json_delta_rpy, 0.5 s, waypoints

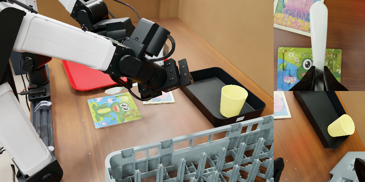R 366 -84 161, 70 32 -64, 70 -45 55, 93. L 274 50 101, 41 -3 -91, 7 -100 7, 12. Camera 101 -631 570, 23 78 -58, 96 -28 0

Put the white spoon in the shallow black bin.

{"right": {"position": {"x": 0.9, "y": -0.3, "z": 2.0}, "rotation": {"roll": 0.0, "pitch": -0.1, "yaw": -0.1}, "grip": 1.00}, "left": {"position": {"x": 3.0, "y": -3.8, "z": -3.9}, "rotation": {"roll": 0.9, "pitch": 1.5, "yaw": -2.9}, "grip": 0.08}}
